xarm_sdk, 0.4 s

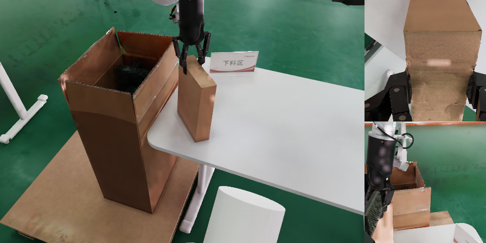R 388 -47 493, 21 97 -11, 98 -20 5, 97. L 296 261 223, -18 -12 -98, 69 -73 -4, 46. Camera -421 16 756, 65 26 -71, 37 -93 0
right.set_servo_cartesian([388.2, -46.9, 492.8, 153.7, -83.1, 104.3])
right.set_gripper_position(850)
left.set_servo_cartesian([295.8, 261.1, 223.1, -177.5, 12.3, 43.8])
left.set_gripper_position(400)

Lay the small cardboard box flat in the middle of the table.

left.set_servo_cartesian([295.1, 261.5, 240.8, -177.4, 12.3, 44.0])
left.set_gripper_position(262)
